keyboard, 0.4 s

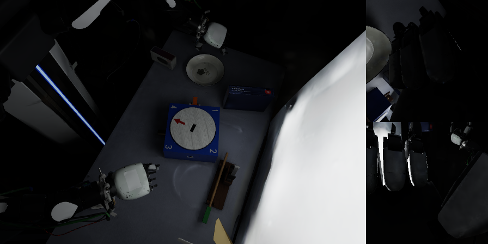R -145 763 164, -6 68 73, -98 10 -17, 94, tips 39 132 73, 43 8 80, 26 77 10, 41 75 -2, 54 74 -18. L 133 893 774, -6 97 -25, 97 -1 -26, 88, tips 34 -126 78, 35 -11 82, 23 -72 14, 36 -75 1, 53 -72 -12. Camera 948, 0 91 41, 100 0 0

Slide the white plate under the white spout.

R> d39 f19 s20 k3 e5 j1 x42 thumb 3 -13 0 index 3 16 0 L> a5 f20 s9 z6
